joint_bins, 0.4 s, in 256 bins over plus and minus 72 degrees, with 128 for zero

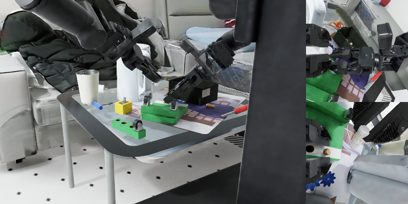R joints -30 -48 85 -110 -51 15 -27, 316 -23 42, 51 52 -68, 71 -71 0, 28. L joints -42 60 -83 -110 1 -6 -21, 315 29 141, 13 -80 -59, -84 22 -49, 15. Camera -527 573 387, 80 -50 -33, -53 -85 0

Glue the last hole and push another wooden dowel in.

129 119 129 117 128 128 125 90 125 133 130 124 140 131 116 0
